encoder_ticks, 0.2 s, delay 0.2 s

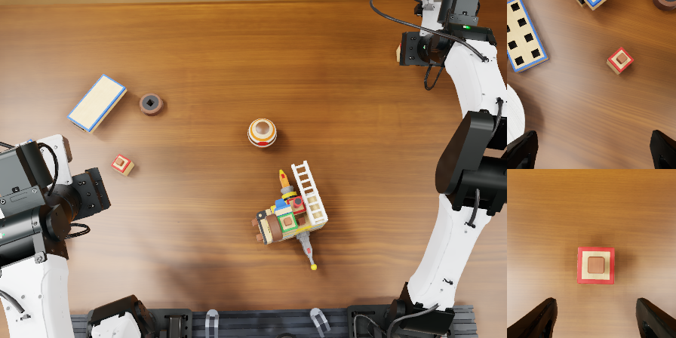R joints -11 136 113 -37 -3 -8, 572 -338 72, 50 -2 -87, -4 -100 0, 53. L joints 21 57 55 -57 1 3, 231 329 196, 48 14 -87, 28 -96 0, 73. Camera 33 30 903, 31 0 -95, -2 -100 0
1929,3591,3335,1623,2015,1957,53,2283,2698,2672,1396,2057,2077,73

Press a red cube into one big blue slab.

1931,3648,3367,1651,2029,1971,54,2283,2699,2672,1396,2057,2076,74
